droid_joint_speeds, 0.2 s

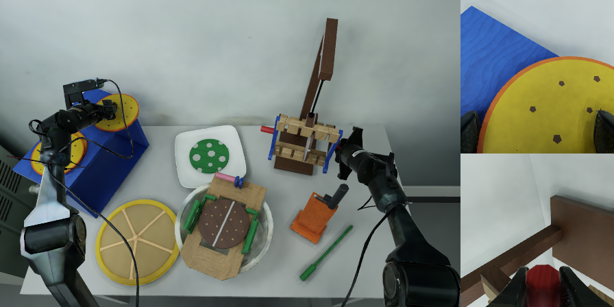R joints -5 96 -68 16 19 84, 471 -311 189, 74 3 -68, -67 22 -71, 17. L joints 15 116 -109 -24 40 17, 572 383 243, 76 -2 -65, 9 -99 14, 70. Camera -2 -11 944, 51 2 -86, 0 -100 -2

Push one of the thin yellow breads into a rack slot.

[0.00, 0.00, 0.00, 0.00, 0.00, 0.00, 1.00, 0.05, -0.08, -0.19, -0.03, 0.21, -0.17, 0.30]
